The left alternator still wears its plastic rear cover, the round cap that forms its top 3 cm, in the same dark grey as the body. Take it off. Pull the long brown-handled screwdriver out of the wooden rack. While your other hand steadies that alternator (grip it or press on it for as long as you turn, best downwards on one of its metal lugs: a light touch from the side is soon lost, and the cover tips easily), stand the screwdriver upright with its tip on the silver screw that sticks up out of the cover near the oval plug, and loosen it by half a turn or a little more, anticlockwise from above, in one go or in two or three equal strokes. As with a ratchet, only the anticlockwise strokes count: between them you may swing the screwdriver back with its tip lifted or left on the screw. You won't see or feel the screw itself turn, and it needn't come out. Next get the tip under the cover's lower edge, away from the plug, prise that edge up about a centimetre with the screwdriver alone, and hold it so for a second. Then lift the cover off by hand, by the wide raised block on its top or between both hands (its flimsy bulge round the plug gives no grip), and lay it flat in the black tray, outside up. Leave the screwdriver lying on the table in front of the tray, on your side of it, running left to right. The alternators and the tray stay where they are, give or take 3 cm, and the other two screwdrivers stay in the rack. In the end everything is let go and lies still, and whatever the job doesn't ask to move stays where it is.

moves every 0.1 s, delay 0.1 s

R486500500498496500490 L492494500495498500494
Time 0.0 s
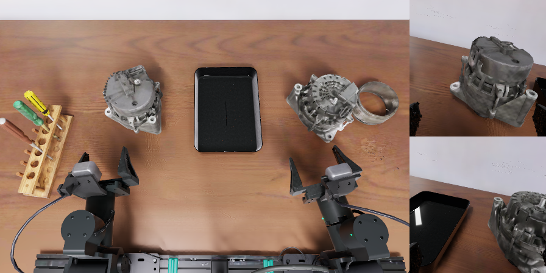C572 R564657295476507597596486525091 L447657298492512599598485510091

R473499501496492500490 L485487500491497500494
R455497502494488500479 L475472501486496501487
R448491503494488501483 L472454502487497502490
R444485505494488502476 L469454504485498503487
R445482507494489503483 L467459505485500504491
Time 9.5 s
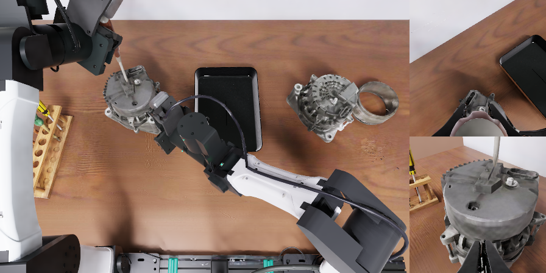C572 R472660322426529561564502577000 L465614341535569563579514440018

R500507500 L515494501504510500490
R501507500 L509493499503507499490
R501507499 L506493498503505499490
R501507499 L505493498503505499490
R501507499 L505494498502504499490
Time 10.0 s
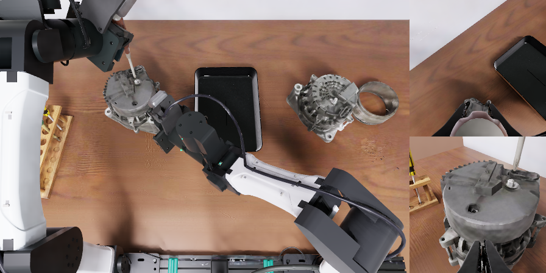C572 R472660322426529561564502577000 L468614342538569562575516436018

R501507499 L505494498502504499490
R501507499 L505494498502504499490
R501507500 L505494498502504499490
R501506500 L505494498502504499490
R500504500 L505494498502504499490
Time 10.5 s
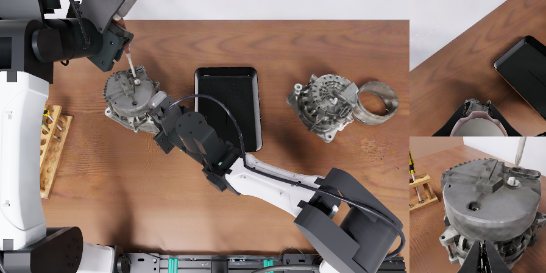C572 R472661322426530560564502577000 L468614342538569562575516436018

R501503500 L505494498502504499490
R500502500 L504496498502503499490
R500502500 L503498498
R500502500 L502499498
L501499498
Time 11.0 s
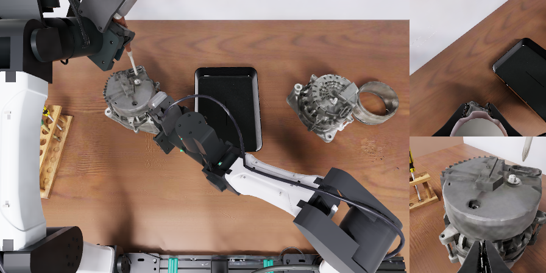C572 R472661322426530560563502577000 L469612341540568562574516434018

R500502500
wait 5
L500500498
L500501498
R500502501 L499503498499500500490
R500505501 L498505499498500500490
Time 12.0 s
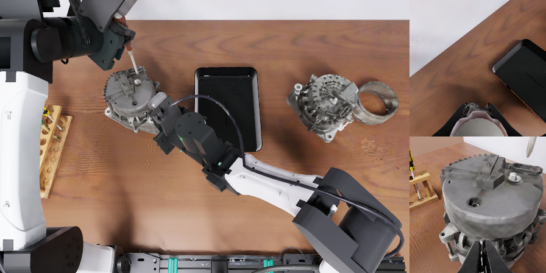C572 R472662322426531560563502577000 L469612342541567562573517434018

R499508502 L496508499497500500490
R498510503 L495511500495500500490
R498511503 L494514501495500500490
R498511502 L494515502494500500490
R499509502 L493515504495499500490
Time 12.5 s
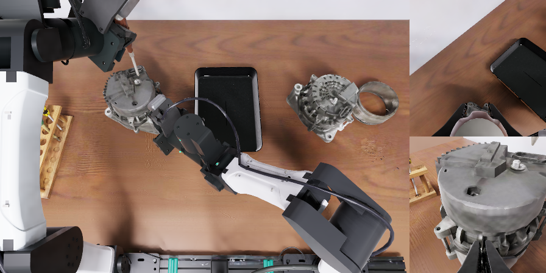C572 R471667322426532560563502577000 L470613341542568561572516433018

R500508501 L493515504494499500490
R501510501 L493513503495499500490
R501512500 L494512503496499499490
R502513500 L494509503497498499490
R502514499 L495509503496498500490
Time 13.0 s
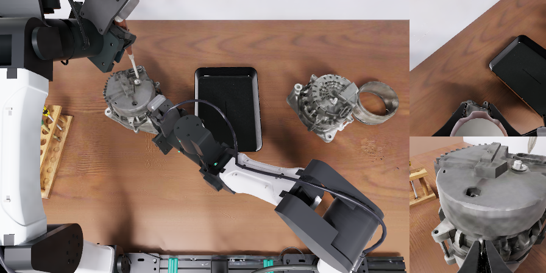C572 R470666323426528560563502577000 L469614341542569559572515432018

R502514499 L495510503496498500490
R503514499498500498500 L495509503497498500490
R503514499498500498500 L495509503497498500490
R503514499498500498500 L495509503496498500490
R503514499498500498500 L494510503496498500490
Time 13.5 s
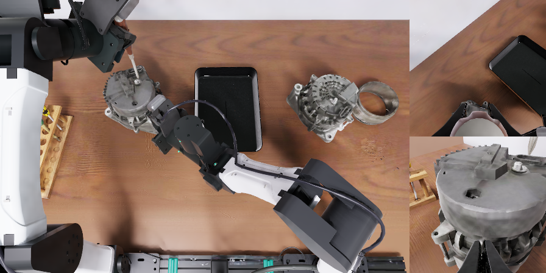C572 R470666323425528561563502577000 L469614341542569559572515432018

R503514498497500498500 L494509503497498500490
R503514498497500497500 L495509503497498500490
R503514498497500498500 L495509503496498500490
R503514499498500498500 L494510503496498500490
R503514498498500497500 L494509503497498500490
R503514498498500497500 L495509503497498500490
R503514498498500497500 L495509503496498500490
R503514498498500497500 L495510503496498500490
R503514498498500497500 L495509503497498500490
R503514499498500497500 L495509503497498500490
R503514498498500498500 L495510503496498500490
R503513498498500498500 L495509503496498500490
R503514498498500497500 L495509503497498500490
R503513498497500497500 L494509503497498500490
R504513498497500497500 L495509503496498500490
R503513498498500497500 L495509503496498500490
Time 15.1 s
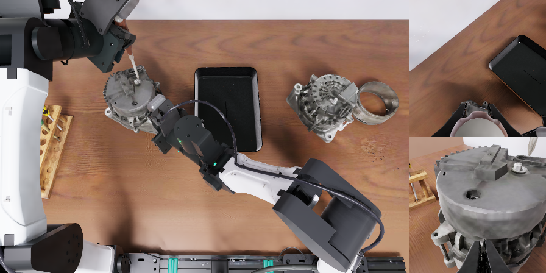C572 R470666323425527561563502577000 L469614341542569559572515432018

R503513498498500497500 L494509503497498500490
R503513498497500497500 L495509503497498500490
R504513498497500497500 L495509503496498500490
R503513498498500497500 L494509503496498500490
R503513498498500497500 L494509503497498500490
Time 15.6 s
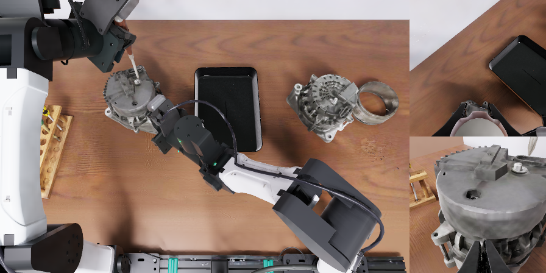C572 R470666323425527561563502577000 L469614341542569559572515432018

R504513498497500497500 L495509503497498500490
R504513498497500497500 L495509503496498500490
R503513498498500497500 L494509503496498500490
R503513498498500497500 L494509503497498500490
R504513498497500497500 L493512503497498500490
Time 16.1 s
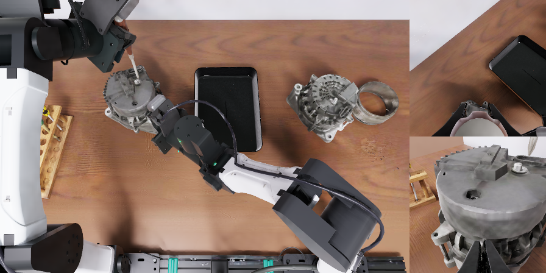C572 R470666323425527561563502577000 L469614341542569559572515432018

R504513498497500497500 L492515502496498500490
R503513498498500497500 L491515501496498500490
R504513498498500497500 L491512501
R504513498497500497500 L493509501
R504513498497500497500 L494507500
